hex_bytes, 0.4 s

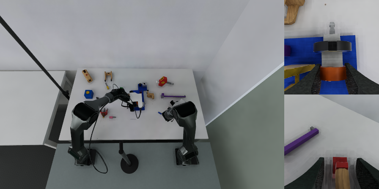R 313 962 462, 65 50 58, 67 -1 -74, 45. L -27 933 459, 45 88 14, 7 12 -99, 34. Camera 980, 1 87 50, 100 -1 0

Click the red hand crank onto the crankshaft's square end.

80080080080080080089E800800800800800800AF3
